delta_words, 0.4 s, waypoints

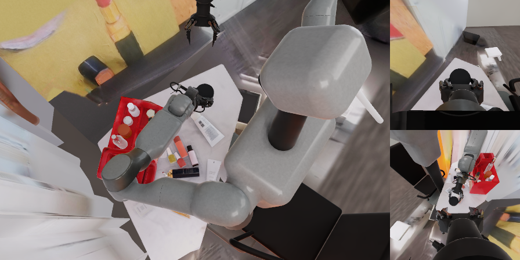R 26 1095 660, -4 86 -50, -100 0 7, 88. L 44 1320 547, 35 76 55, 84 0 -54, 82. Camera 1422, 0 96 27, 100 0 0

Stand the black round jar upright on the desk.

R right 14 up 2 away 18 cw 1 open 1 L right 16 down 16 away 32 cw 3 close 42
